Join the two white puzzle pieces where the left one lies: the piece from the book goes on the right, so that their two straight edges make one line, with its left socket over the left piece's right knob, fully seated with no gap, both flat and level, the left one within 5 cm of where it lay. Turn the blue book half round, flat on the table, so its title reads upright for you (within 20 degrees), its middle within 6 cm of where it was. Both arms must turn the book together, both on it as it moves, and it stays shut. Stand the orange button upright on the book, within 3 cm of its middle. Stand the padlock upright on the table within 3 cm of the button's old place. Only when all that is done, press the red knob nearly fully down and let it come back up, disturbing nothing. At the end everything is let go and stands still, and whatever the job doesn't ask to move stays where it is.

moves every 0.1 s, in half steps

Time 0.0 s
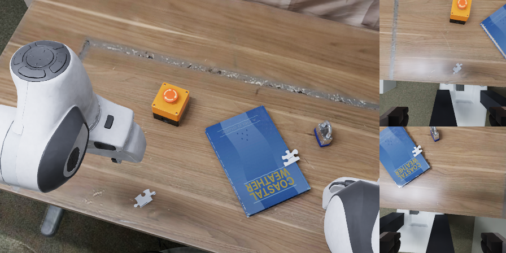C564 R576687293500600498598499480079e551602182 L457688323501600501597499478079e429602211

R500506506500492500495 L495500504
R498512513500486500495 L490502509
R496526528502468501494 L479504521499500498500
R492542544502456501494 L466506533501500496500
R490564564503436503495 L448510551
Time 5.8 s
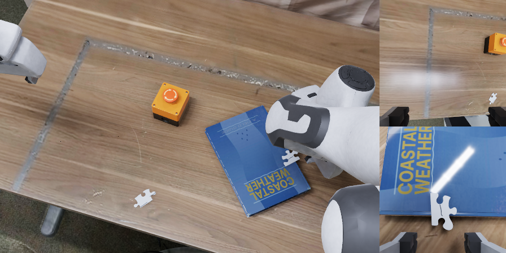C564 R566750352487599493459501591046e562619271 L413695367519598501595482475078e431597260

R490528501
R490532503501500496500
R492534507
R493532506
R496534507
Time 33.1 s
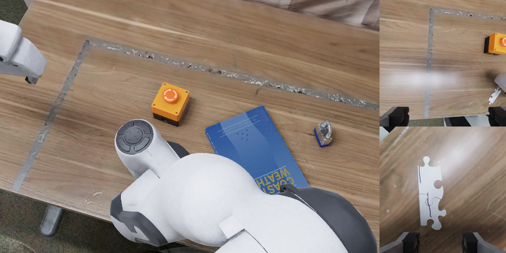C564 R482755336509599509447497585041e521623262 L413695367519598502595482475078e431597260

R517484480493500496500
R517486480493500496500
R517486480493500496500
R512484486
R509486489
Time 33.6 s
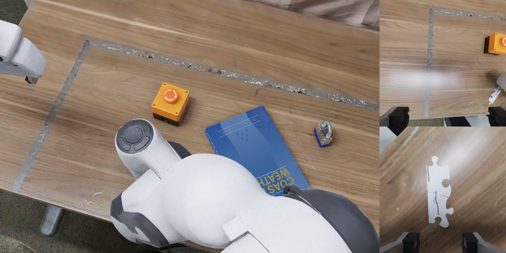C564 R484754334511599507447500585041e522621261 L413695367519598502595482475078e431597260

R505490494
R503496497
hold
R501504502
R499504502
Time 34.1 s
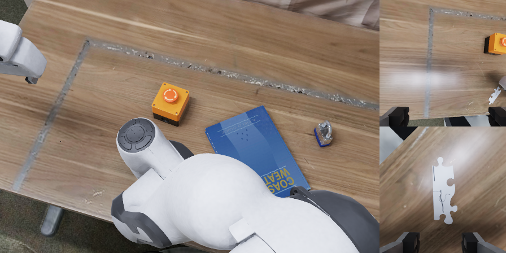C564 R484752333511599506447501585041e523620261 L413695367519598502595482475078e431597260

R497504503
R497504503
R497504503
R499504502
R499504502
R499504502
R499504502
R499504502
R499504502
R499504502
R497504505
R497502505
R497500505
R497500505
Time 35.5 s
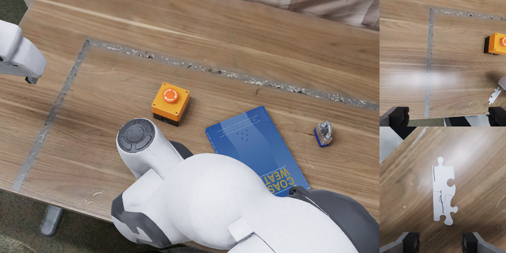C564 R484753333511599505447501585041e523620261 L413695367519598502595482475078e431597260

hold
hold
hold
hold
hold
R512496499501504502523
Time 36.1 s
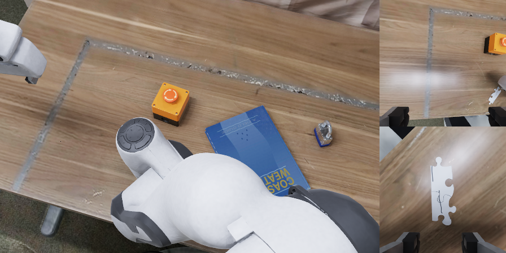C564 R484753334511599506447501585045e523620261 L413695367519598502595482475078e431597260

R523494499501508502523
R553486497499518504513 L502502499501498502500
R579478493498526507500 L504502501499496502500
R619464486499538511500 L525510501499488504485
R644450480500546513500 L544516501497480505485
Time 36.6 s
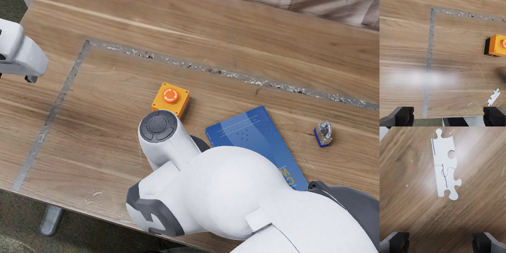C564 R496752336510600503458502591061e528619262 L414695368519598502596482480062e432597260

R665442474500552515500 L578528502497468509494
R674438469500554515500 L606540498495460512506
R675444465500554515500 L634552496494448514500
R675452463500554513500 L650558493494440516500
R673468463501554510500 L657560493492434517500
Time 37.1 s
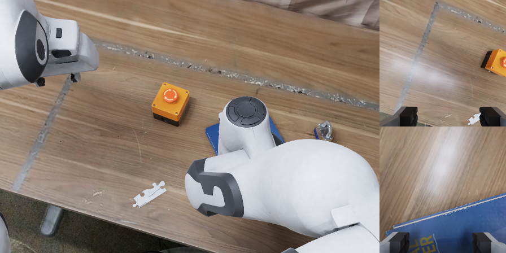C564 R529745336503600498492502600061e543611259 L437702369510599502599489510061e436597262

R669482465502554508500 L657562495492432517500
R665494466504554505500 L655562496494430514500
R662502469503552503500 L652562499496430514500
R640510471504546501500 L651562503497430511500
R618516475504540501500 L653560509498430509500
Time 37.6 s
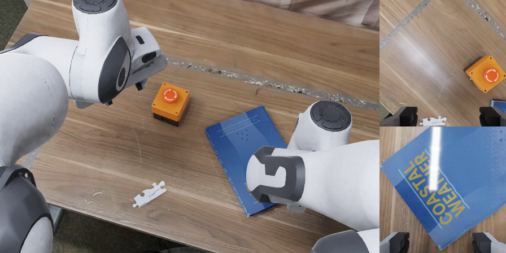C564 R562746333501600498526502597062e554609258 L468713367502600499585499553061e444600270

R582522480504530501500 L655558515499428504500
R554528484502522501500 L655560517501428504500
R525528486502514501500 L649564518501432502500
R507526489502508499500 L644568520501436502500
R498518494 L621580520501446502500
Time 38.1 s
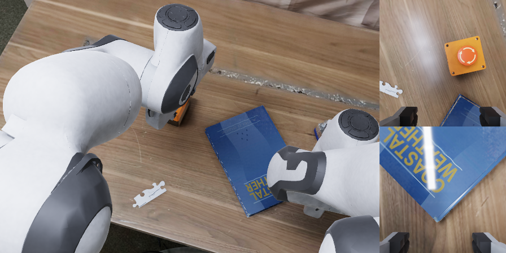C564 R572749331500600498537501593062e557610260 L498724368500600499554501584061e456606280

R494510495 L602590520500454500500
R493504498 L568604517502468499500
R493502498 L542612517501476498500
R493502498 L521604515499486498500
R493502498 L512594513499490496500
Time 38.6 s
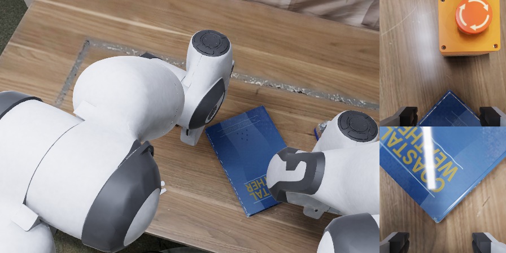C564 R572750331500600499537501593062e557611261 L508743369498600500540501592061e467616289

R494502495 L510568512499494496500
R496502495 L509546510501496496500
R496502493 L509522508501496496500
R498502494 L508508506500496494500
R499500496 L507498504500496494500
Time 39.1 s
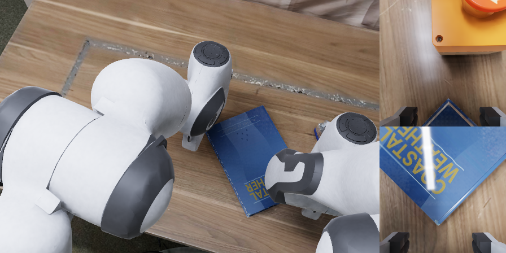C564 R571751331500600500538500593062e557611261 L509751370498600500539501592061e470621294

L507496504500496494500
L507498502
L506498500
L504498501
hold
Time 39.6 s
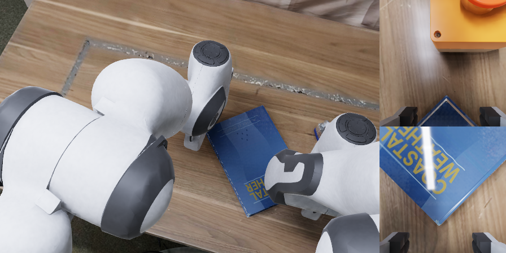C564 R571751331500600500538500593062e557611261 L510751370500600500537500593061e470622294

hold
hold
hold
hold
hold
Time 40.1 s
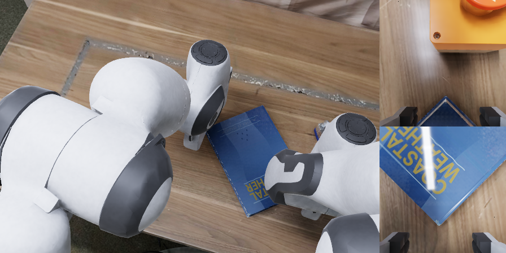C564 R571751331500600500538500593062e557611261 L509751370500600500536500593061e469622294

hold
hold
R498506501 L500506500
R497512503 L498512501
R495528506500498500500 L496526501
R495542506 L495540504
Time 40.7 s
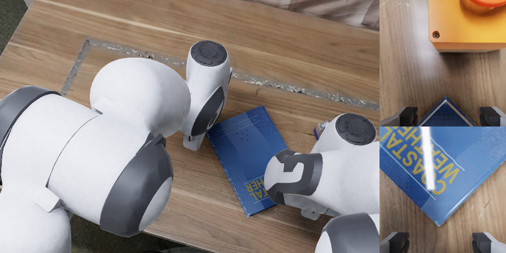C564 R571751331500600500538500593062e556611262 L509752370501600500537500593061e469622295

R495552504 L494548502
R497558503 L496550499
R499552504 L498542501
R500542506 L500532500
R503530510 L501518504
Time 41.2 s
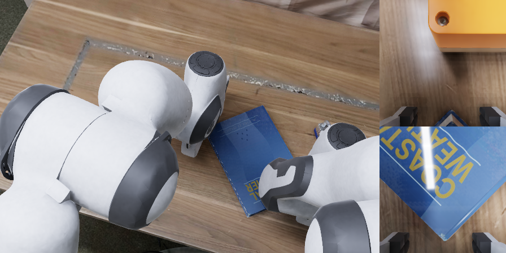C564 R570758329501600499538500592062e556614266 L508759369500600500537500593061e471625297

R503520512 L502510506
R502514514 L502504506
R502512514 L502504506
R501512512 L501504504
R503512510 L501504504
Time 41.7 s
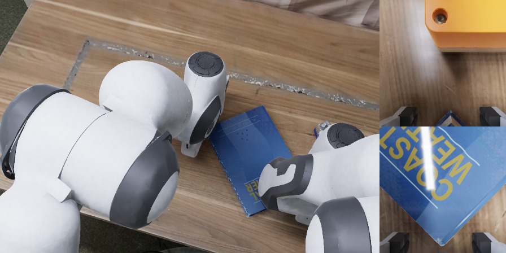C564 R570759330501600500538500593062e556615267 L508759370500600500537500593061e471626297

R504510505 L501504504
R501506504 L502504501
L502504501
hold
hold
